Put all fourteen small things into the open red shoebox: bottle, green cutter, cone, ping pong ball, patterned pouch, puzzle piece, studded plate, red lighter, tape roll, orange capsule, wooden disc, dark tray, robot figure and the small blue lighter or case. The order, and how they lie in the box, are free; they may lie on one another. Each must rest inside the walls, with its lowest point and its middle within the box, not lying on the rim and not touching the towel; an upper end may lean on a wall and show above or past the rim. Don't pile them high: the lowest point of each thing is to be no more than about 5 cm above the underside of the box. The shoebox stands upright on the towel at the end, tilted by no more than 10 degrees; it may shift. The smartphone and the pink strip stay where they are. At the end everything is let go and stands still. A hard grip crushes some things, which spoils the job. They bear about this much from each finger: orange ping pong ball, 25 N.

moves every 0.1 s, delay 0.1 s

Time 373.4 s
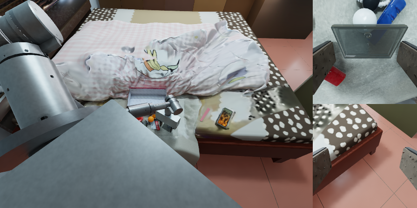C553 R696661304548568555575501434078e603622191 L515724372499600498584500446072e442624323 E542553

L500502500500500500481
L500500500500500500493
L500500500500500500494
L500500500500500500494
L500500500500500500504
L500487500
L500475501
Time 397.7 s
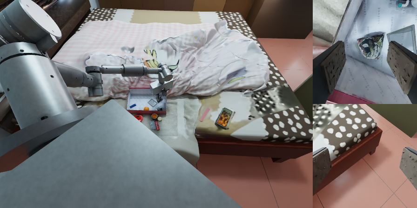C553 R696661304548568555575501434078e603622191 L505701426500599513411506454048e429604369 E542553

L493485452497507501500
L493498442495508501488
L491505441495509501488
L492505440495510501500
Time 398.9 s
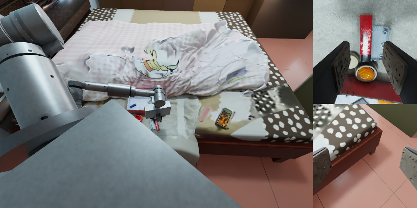C553 R696661304548568555575501434078e603622191 L499712377498600500403498476036e415611355 E542553

hold
hold
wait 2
L500509500500501499500
L500519500
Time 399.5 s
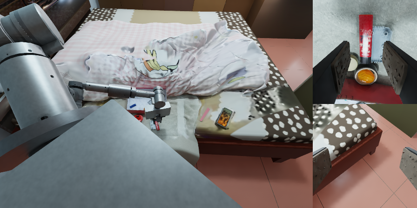C553 R696661304548568555575501434078e603622191 L499713377499600501403499476036e416611354 E542553

L500520500
L500517500
L500514500
L500511500
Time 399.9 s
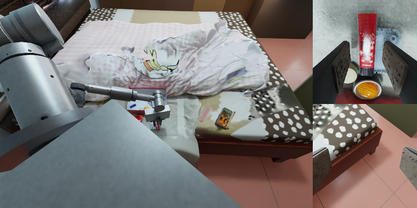C553 R696661304548568555575501434078e603622191 L499722377499600500403499476036e418612353 E542553

L501506500500500500480
L501501500500500500480
L500500500500500500493
hold
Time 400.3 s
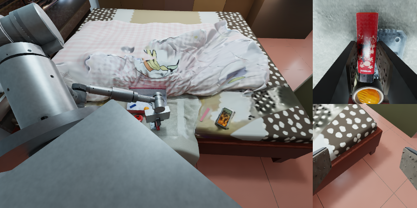C553 R696661304548568555575501434078e603622191 L499723377499600500403499476020e419613353 E542553

hold
hold
L500487501500500500490
L500475501
L497464513501505500504
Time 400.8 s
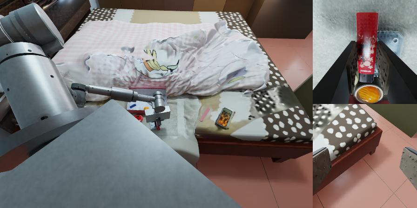C553 R696661304548568555575501434078e603622191 L500720376499600500403500477020e418612354 E542553

L495454525503510501500
L492460541505516501500
L492470552506521501500
L490485559507522502500
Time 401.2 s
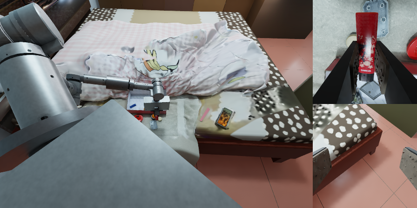C553 R696661304548568555575501434078e603622191 L497704389498600505400499497016e413606362 E542553

L491496560507522502500
L494518549505515501500
L496537539503509500500
L498537523501505500500
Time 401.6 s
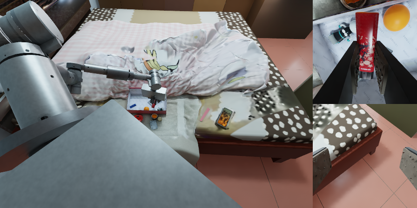C553 R696661304548568555575501434078e603622191 L492707412499599514403496523015e414600370 E542553

L500531511
L501523504
L502514502
L501506501
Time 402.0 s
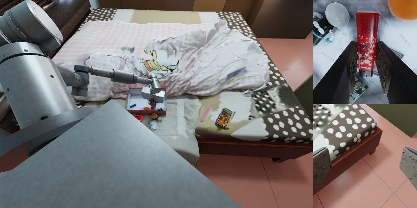C553 R696661304548568555575501434078e603622191 L492719417499599515403495526020e420602369 E542553

hold
hold
hold
L500500500500500500514
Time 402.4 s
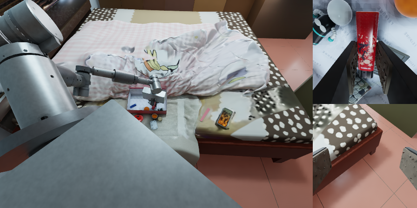C553 R696661304548568555575501434078e603622191 L493720417499599515404496526020e421602369 E542553

L500500500500500500511
L500487496
L500475493
L500467476498494500500
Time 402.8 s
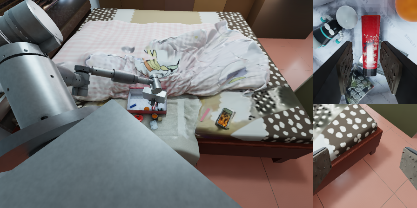C553 R696661304548568555575501434078e603622191 L494716415500599515404496527031e420602369 E542553

L500462461496487499500
L498472449494482499519
L499483441493479499519
L499494439494480499515
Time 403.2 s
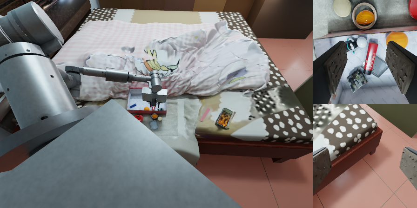C553 R696661304548568555575501434078e603622191 L494703398499600508400499505047e412602366 E542553

L500500440494482499510
L499515463496490499500
L500529485498497499500
L500525497
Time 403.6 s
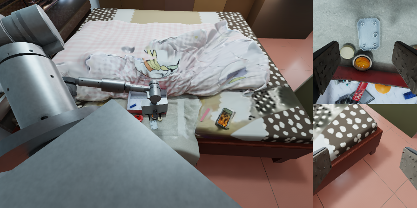C553 R696661304548568555575501434078e603622191 L494706379500600501401500484060e409608357 E542553

L500517499
L500508500
hold
hold
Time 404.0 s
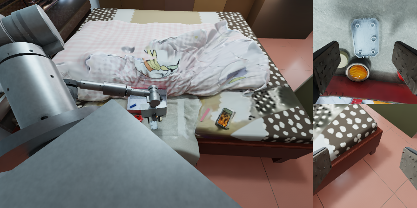C553 R696661304548568555575501434078e603622191 L493713378499600500401499483060e410609355 E542553

hold
L500510499501496501500
L500521497501492501500
L500524497500495500500
L500523498
